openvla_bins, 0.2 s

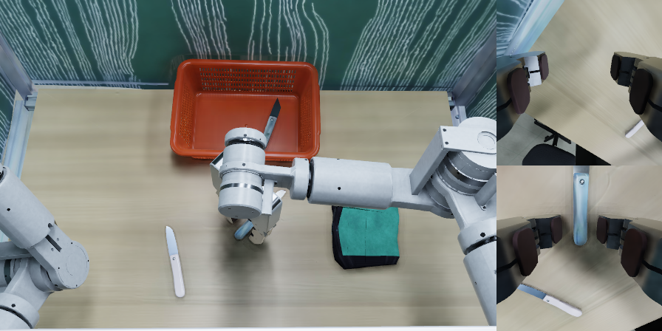R -6 142 1241, 0 40 91, 71 65 -29, 60. L -476 163 1131, -1 40 92, 76 -59 27, 102. Camera 1216, 0 -40 -92

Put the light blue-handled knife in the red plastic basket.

128 129 131 128 128 128 165 128 128 128 128 128 128 255
